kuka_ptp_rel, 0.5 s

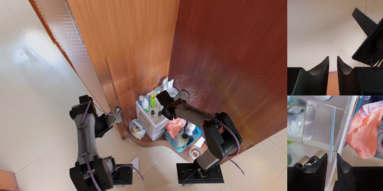R joints 31 92 55 -32 24 68, 311 -86 296, 51 -17 -84, -61 -76 -21, 16. L joints 18 66 59 -82 15 80, 158 271 382, 10 -23 -97, -89 -46 2, 13. Camera -146 43 1160, 57 1 -82, -1 -100 -2

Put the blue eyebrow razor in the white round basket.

R: PTP_REL {A1 0.11, A2 0.09, A3 0.12, A4 -0.15, A5 0.04, A6 0.10}
R: GRIP(16.6)
L: GRIP(12.3)
